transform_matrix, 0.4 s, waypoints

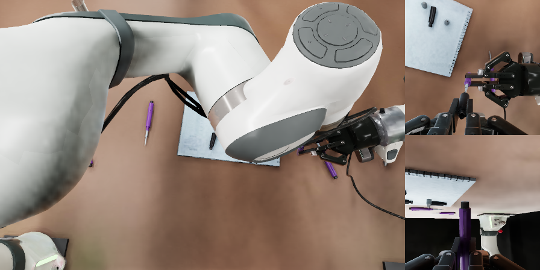R 315 -159 108, -26 92 -30, -96 -27 0, 14. L 302 -112 239, 9 -29 -95, 26 -92 30, 13. Camera 111 90 748, 33 2 -94, 6 -100 0
right matrix: 0.081 -0.963 -0.255 0.315 -0.291 -0.268 0.918 -0.159 -0.953 0.000 -0.303 0.108; gripper: 0.014
left matrix: 0.962 0.258 0.086 0.302 0.272 -0.918 -0.290 -0.112 0.004 0.302 -0.953 0.239; gripper: 0.013

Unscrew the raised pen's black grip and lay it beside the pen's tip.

right matrix: 0.433 -0.874 -0.219 0.339 -0.455 -0.422 0.784 -0.209 -0.778 -0.240 -0.581 0.102; gripper: 0.000
left matrix: 0.916 0.143 0.375 0.375 0.216 -0.963 -0.161 -0.106 0.338 0.229 -0.913 0.184; gripper: 0.000
